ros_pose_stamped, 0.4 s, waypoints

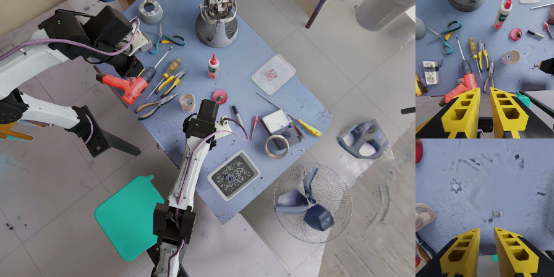R 359 12 61, 7 7 -100, -13 -99 -8, 22. L 298 296 233, 37 -3 -93, 11 -99 8, 16. Camera 279 -132 903, 11 16 -98, 83 -56 0
right_pose: {position: {x: 0.3595, y: 0.0118, z: 0.0611}, orientation: {x: -0.997, y: 0.066, z: -0.032, w: 0.038}}
right_gripper: {position: 0.0224}
left_pose: {position: {x: 0.2979, y: 0.2963, z: 0.2330}, orientation: {x: 0.980, y: 0.062, z: 0.188, w: 0.029}}
left_gripper: {position: 0.0155}

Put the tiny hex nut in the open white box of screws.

right_pose: {position: {x: 0.3541, y: 0.0129, z: 0.0407}, orientation: {x: -0.997, y: 0.071, z: -0.019, w: 0.024}}
right_gripper: {position: 0.0217}
left_pose: {position: {x: 0.2980, y: 0.2962, z: 0.2330}, orientation: {x: 0.980, y: 0.062, z: 0.188, w: 0.030}}
left_gripper: {position: 0.0153}
